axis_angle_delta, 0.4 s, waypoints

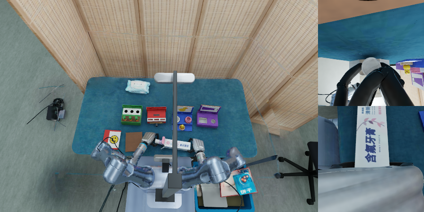R 242 -182 26, 8 65 -76, 99 -12 0, 56, tips -11 90 124, -25 134 144, -25 80 84, -39 82 69, -57 80 62. L 275 50 20, -12 -84 -53, 99 -16 2, 30, tips 27 93 116, 56 117 140, 46 80 85, 53 84 62, 67 80 48. Camera -134 30 1366, 47 1 -88, 3 -100 0

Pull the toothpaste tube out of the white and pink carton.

right position: -0.7 -5.4 0.0; rotation: -0.97 -0.25 -0.02 0.5; gripper: 4.9; thumb: 0.0 -0.1 0.1
left position: 0.0 0.0 -0.1; rotation: 0.38 0.86 -0.35 0.2; gripper: 1.4; thumb: 0.0 0.0 0.1; index: 0.0 0.0 0.0
